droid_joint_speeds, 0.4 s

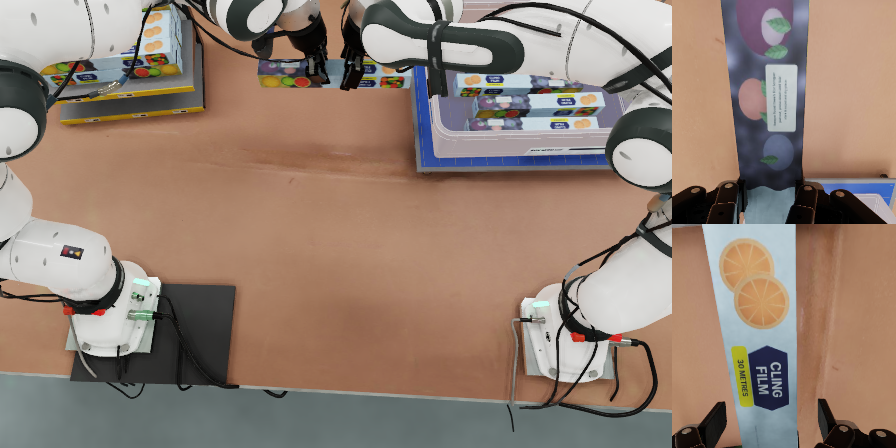R joints 26 20 24 -97 2 127 136, 450 12 283, 0 25 -97, -100 -2 0, 78. L joints -8 13 -39 -109 -3 130 -134, 450 55 280, 1 -26 -97, 100 3 1, 37. Camera -196 -1 1142, 33 1 -94, 5 -100 0

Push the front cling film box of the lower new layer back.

[-0.18, -0.25, -0.05, -0.19, 0.16, -0.10, -0.26, 0.23, 0.18, -0.28, 0.06, -0.30, -0.20, 0.09, 0.29, 1.00]
